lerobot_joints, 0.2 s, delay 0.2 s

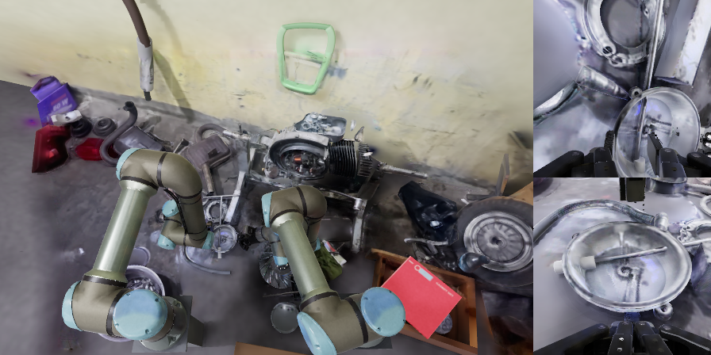R joints 105 13 83 -207 -49 -239, 435 130 15, 9 70 -70, 99 -13 0, 0. L joints 80 -7 110 -197 -111 -193, 454 272 85, 2 -37 -93, 5 -93 37, 36. Camera -114 -8 1547, 52 -1 -85, -1 -100 0
{"right_j1.pos": 105.2, "right_j2.pos": 13.0, "right_j3.pos": 83.0, "right_j4.pos": -206.8, "right_j5.pos": -49.2, "right_j6.pos": -239.4, "right_grip.pos": 0, "left_j1.pos": 80.3, "left_j2.pos": -7.5, "left_j3.pos": 109.6, "left_j4.pos": -197.3, "left_j5.pos": -111.0, "left_j6.pos": -193.2, "left_grip.pos": 41}

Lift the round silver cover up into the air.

{"right_j1.pos": 105.2, "right_j2.pos": 13.0, "right_j3.pos": 83.0, "right_j4.pos": -206.8, "right_j5.pos": -49.2, "right_j6.pos": -239.4, "right_grip.pos": 0, "left_j1.pos": 82.9, "left_j2.pos": -6.5, "left_j3.pos": 107.8, "left_j4.pos": -195.4, "left_j5.pos": -111.2, "left_j6.pos": -190.4, "left_grip.pos": 41}
